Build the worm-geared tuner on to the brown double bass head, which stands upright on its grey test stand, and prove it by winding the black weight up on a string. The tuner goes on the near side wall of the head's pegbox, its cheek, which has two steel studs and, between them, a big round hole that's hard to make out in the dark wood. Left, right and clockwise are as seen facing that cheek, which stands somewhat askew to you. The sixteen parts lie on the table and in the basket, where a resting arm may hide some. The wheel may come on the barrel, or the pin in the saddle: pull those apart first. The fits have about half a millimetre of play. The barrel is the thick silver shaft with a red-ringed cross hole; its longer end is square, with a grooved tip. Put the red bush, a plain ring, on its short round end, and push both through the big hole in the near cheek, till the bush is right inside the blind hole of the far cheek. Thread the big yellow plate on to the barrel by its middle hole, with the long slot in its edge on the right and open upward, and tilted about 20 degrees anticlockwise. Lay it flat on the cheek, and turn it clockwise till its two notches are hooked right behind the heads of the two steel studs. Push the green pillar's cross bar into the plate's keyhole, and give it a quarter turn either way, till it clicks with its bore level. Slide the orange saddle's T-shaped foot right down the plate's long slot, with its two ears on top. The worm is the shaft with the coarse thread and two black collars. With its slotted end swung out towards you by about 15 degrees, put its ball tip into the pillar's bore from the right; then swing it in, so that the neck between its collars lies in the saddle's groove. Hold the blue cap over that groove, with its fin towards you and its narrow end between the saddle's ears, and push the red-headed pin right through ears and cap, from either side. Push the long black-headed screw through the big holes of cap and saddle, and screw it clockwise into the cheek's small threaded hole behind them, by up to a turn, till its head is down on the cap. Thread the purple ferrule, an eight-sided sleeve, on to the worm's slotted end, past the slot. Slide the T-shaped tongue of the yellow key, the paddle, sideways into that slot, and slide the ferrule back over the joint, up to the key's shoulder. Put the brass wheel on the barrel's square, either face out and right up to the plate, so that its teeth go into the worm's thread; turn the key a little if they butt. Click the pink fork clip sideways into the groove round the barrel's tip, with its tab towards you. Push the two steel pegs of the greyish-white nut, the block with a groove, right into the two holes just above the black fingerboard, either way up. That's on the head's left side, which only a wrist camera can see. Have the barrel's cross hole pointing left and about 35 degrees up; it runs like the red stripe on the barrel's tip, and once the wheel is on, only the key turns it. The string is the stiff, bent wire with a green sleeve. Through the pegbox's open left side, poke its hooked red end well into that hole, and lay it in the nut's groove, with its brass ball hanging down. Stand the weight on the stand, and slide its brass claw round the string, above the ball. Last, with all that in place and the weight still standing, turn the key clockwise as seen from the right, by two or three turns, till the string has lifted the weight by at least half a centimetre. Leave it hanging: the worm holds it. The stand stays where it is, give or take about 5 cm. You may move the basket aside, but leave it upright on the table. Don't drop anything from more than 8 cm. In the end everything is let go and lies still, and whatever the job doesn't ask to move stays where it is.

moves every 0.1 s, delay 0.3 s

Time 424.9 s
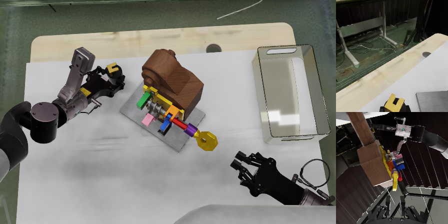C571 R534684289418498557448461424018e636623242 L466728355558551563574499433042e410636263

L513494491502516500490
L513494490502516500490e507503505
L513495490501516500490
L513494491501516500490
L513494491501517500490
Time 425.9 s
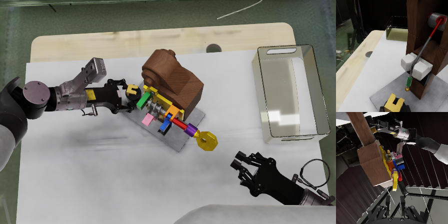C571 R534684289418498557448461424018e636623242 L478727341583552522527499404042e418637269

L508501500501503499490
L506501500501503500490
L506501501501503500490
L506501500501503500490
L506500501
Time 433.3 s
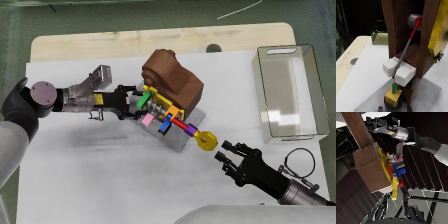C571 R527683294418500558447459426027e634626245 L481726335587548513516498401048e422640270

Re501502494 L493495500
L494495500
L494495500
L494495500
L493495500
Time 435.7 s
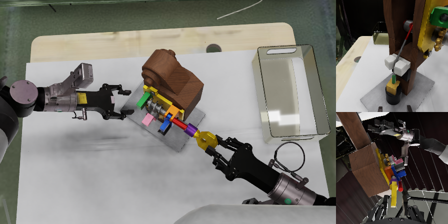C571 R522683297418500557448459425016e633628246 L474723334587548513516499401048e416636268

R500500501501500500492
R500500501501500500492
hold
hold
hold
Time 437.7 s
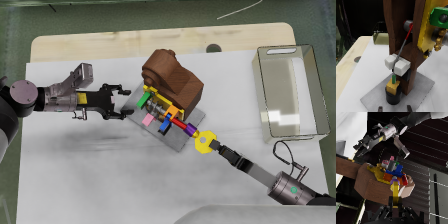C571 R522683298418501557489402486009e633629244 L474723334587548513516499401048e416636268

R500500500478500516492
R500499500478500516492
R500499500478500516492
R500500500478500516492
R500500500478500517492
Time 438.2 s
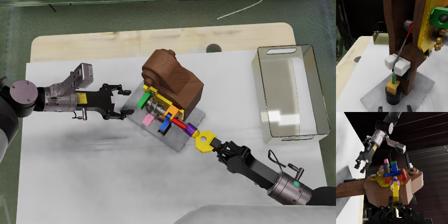C571 R522683298418501557516404524009e633629243 L474723334587548513516499401048e416636268

R500500500478500517492
R500500500478500516492
R500499500478500516492e500502494
R500499500478500516492e500503494
R501500500478500516492
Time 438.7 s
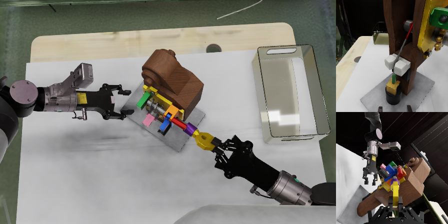C571 R522683298418501557543436563009e633630243 L474723334587548513516499401048e416636268

R500500500479500516492
R500500499479500516492
R500500499478500516492
R500500499478500516492
R500500499478500516492
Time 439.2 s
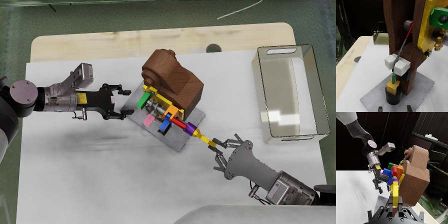C571 R522683298418500557556482581009e633630242 L474723334587548513516499401048e416636268

R500500499478500516492
R500500499478500516492
R500500499478500516492
R500500499478500516492
R500500499478500516492
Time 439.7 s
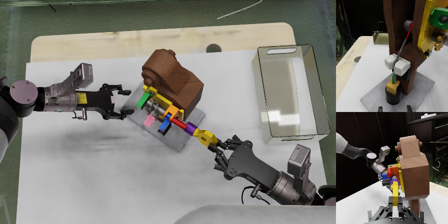C571 R522683298418500557554534577009e633630243 L474723334587548513516499401048e416636268

R500500500478500515492e501501494
R500500500478500515492e501502492
R500500500488500509492
R500500500498500502492
hold
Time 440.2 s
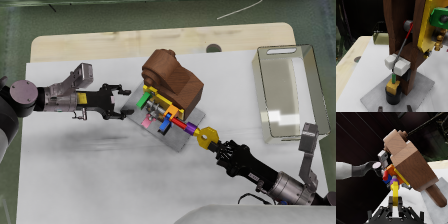C571 R522683298418501557539574555009e633630243 L474723334587548513516499401048e416636268

hold
hold
R500500500500500500540
R500500500500500500540
R501500500500500500540
R501500500500500500529
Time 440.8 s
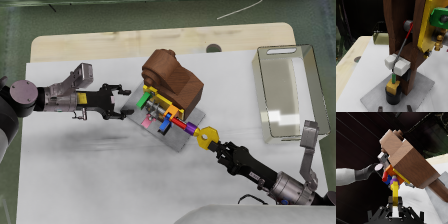C571 R522683298418500557538574555025e633630242 L474723334587548513516499401048e416636268

R501500500500500500516
R501500500500501500507
hold
hold
hold
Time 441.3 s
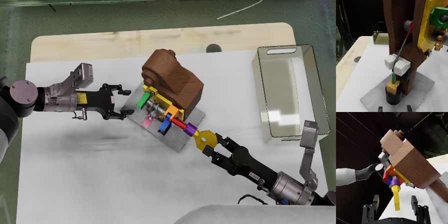C571 R522682298418500557538574555063e633630242 L474723334587548513516499401048e416636268

hold
R500500500514500490500
R500500500529500479500
R501501501532500476500
R501501502532500476500
R502501502533500476500
R503501503533501476500
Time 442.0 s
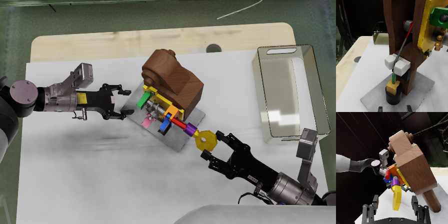C571 R521682297418500557554533578063e633630242 L474723334587548513516499401048e416636268

R503502502532501476500
R502501502532501477500e501503490
R501500502533501477500e501503491
R502502501533501476500
R501501501532500476500
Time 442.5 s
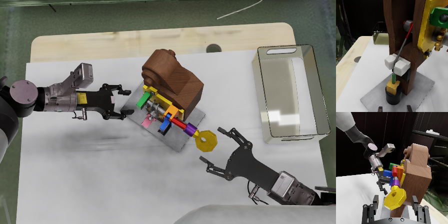C571 R522682297418500557551456574063e633631241 L474723334587548513516499401048e416636268

R501500502533501476500
R502499502533501477500
R501499501532500477500
R501500500533500476500
R501501500533500476500
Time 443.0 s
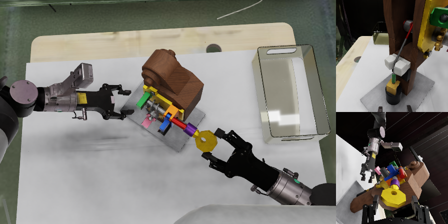C571 R522682298418500557523408533063e633631240 L474723334587548513516499401048e416636268

R501501500532500476500
R501500501533501476500
R501500502533501476500e500501499
R500501501532500476500
R502501502518501487500
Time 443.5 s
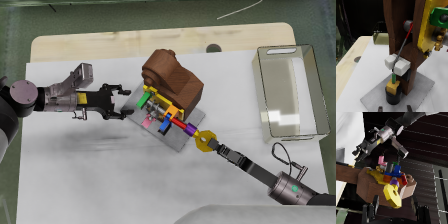C571 R522682297418500557479407470063e633630240 L474723334587548513516499401048e416636268

R502501502503501498500
R501501500500500500460
R500501500500500500460
R500501500500500499460
R500501500500500499467
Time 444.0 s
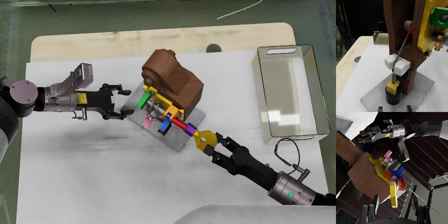C571 R522682298418500557462425446042e633631240 L474723334587548513516499401048e416636268

R501501500500500500479
R501501500500500500492
R501500500500500500492
R500500500500500500492
hold
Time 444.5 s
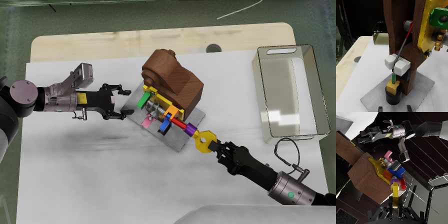C571 R522682298418500557462425445009e633631240 L474723334587548513516499401048e416636268

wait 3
R500501500490500507492
R500501500481500513492
R500500500479500515492
R500499500479500515492
R500500500479500515492
R501500500479500516492
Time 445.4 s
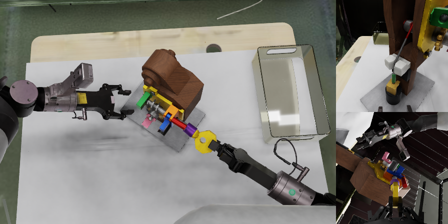C571 R522683298418501557475410465009e633631240 L474723334587548513516499401048e416636268

R501500500479500516492
R500500500479500515492
R500500500479500515492
R500500500479500515492
R500500500479500516492
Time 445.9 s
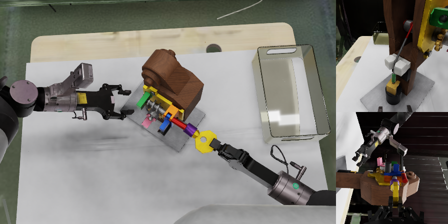C571 R522683298418500557503400505009e633631239 L474723334587548513516499401048e416636268

R500500500478500516492
R500500500478500515492
R500499500479500515492
R500499499479500515492
R501500500479500515492
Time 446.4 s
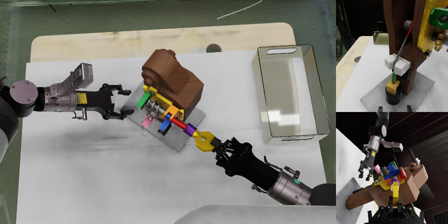C571 R522683298418501557530416544009e633631239 L474723334587548513516499401048e416636268

R501500500479500515492
R500500500479500515492
R500500499479500516492e499503496
R500501499479500516492e499503496
R500501500479500515492
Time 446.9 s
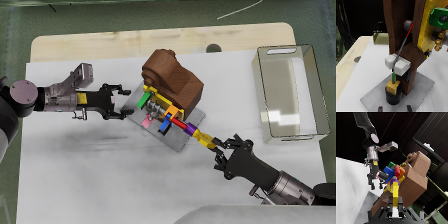C571 R522683298418501557550452572009e633631239 L474723334587548513516499401048e416636268

R500500500479500515492
R500500499479500515492
R500500499479500515492
R500500499479500516492
R500500499479500516492
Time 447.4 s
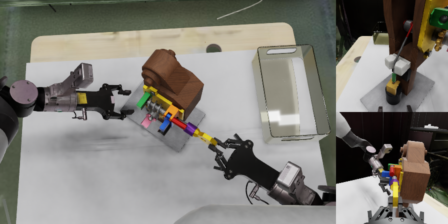C571 R522683298418501558558501582009e633632238 L474723334587548513516499401048e416636268

R500500500479499515492
R500500500480499515492
R500500499480500515492
R500500499479500515492
R500500499479500515492
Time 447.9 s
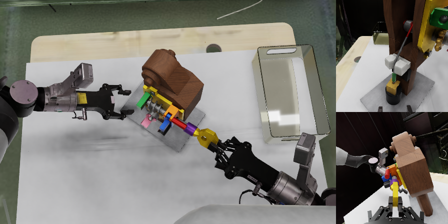C571 R522683298418500557548553569009e633632239 L474723334587548513516499401048e416636268

R500500499479500515492e501502492
R500500499488500509492e501502493
R500500500497500502492
hold
hold
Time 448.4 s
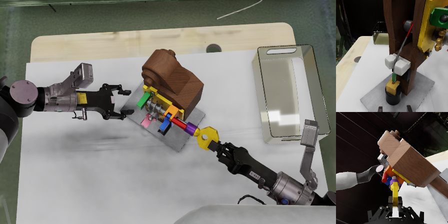C571 R522683298418500558534581548009e633632238 L474723334587548513516499401048e416636268

R500500500500500500540
R500500500500500500540
R501499500500500500540
R501500500500500500529
R500500500500500500516
